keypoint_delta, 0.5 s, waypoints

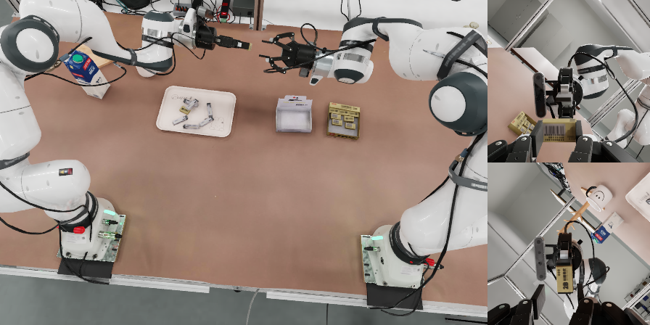R 83 781 769, -97 1 23, -16 71 -69, 42. L 24 783 784, 97 0 -23, -16 -71 -69, 39. Camera 1085, 2 91 41, 100 -2 0

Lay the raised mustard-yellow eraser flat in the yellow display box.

R460504508503495506500501499 L501499500506527527494473474
